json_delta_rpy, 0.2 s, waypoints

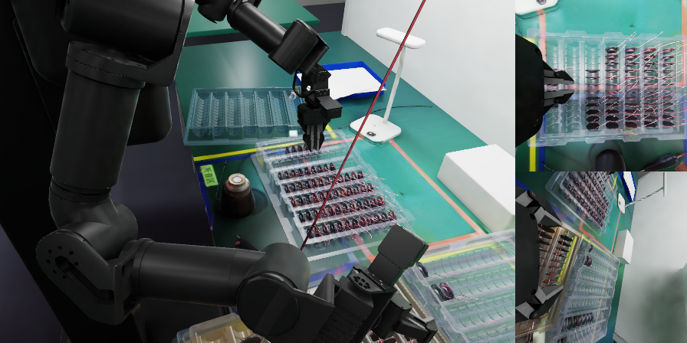R 357 -440 156, 75 29 -59, 37 -93 1, 107. L 432 108 81, 1 -18 -98, -100 1 -1, 12. Camera 26 -731 727, 21 75 -63, 96 -27 0

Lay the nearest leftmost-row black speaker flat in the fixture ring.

{"left": {"position": {"x": -29.2, "y": 33.7, "z": -1.5}, "rotation": {"roll": -0.1, "pitch": 0.7, "yaw": 1.0}}}
